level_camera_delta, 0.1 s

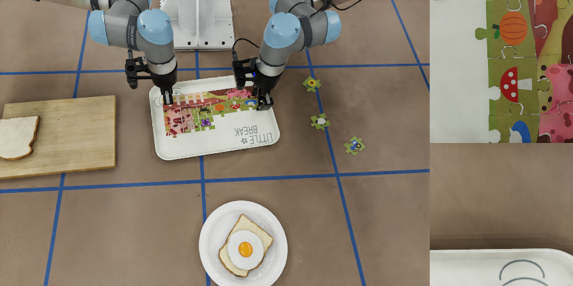R -106 811 513, -1 100 0, -18 0 98, 0. L 181 811 519, 0 100 0, -17 0 99, 55. Camera 828, 5 91 41, 100 -5 0

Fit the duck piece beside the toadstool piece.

R500500500500500500501 L500479500500500500501
